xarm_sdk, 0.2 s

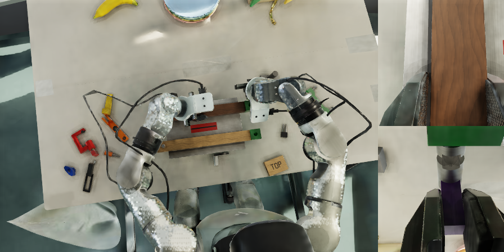R 391 -100 98, 35 1 -94, -4 100 0, 12. L 333 37 78, 2 -65 -76, -100 -2 0, 30. Camera 176 101 833, 16 -2 -99, -10 -99 0
right.set_servo_cartesian([391.0, -99.6, 97.9, -179.7, 20.2, -177.9])
right.set_gripper_position(125)
left.set_servo_cartesian([333.3, 37.2, 78.4, -179.9, -40.4, -88.7])
left.set_gripper_position(313)

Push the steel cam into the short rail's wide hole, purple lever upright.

right.set_servo_cartesian([391.0, -97.6, 98.9, -180.1, 20.2, -177.8])
right.set_gripper_position(0)
left.set_servo_cartesian([333.0, 37.2, 78.5, -179.8, -40.2, -88.7])
left.set_gripper_position(5)
